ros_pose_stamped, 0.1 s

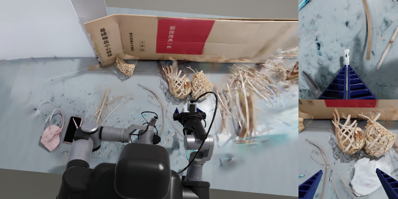R 438 -221 218, 80 12 -59, 14 -99 -1, 103. L 290 -34 61, 25 -8 -97, -29 -96 0, 5. Camera 42 -37 1324, 36 2 -93, 9 -100 1
right_pose: {position: {x: 0.4379, y: -0.2212, z: 0.2177}, orientation: {x: -0.889, y: -0.061, z: -0.453, w: 0.038}}
right_gripper: {position: 0.1034}
left_pose: {position: {x: 0.2904, y: -0.0335, z: 0.0609}, orientation: {x: 0.980, y: -0.146, z: 0.131, w: 0.019}}
left_gripper: {position: 0.0052}

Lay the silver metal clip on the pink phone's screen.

left_pose: {position: {x: 0.2908, y: -0.0321, z: 0.0616}, orientation: {x: 0.980, y: -0.147, z: 0.130, w: 0.018}}
left_gripper: {position: 0.0000}
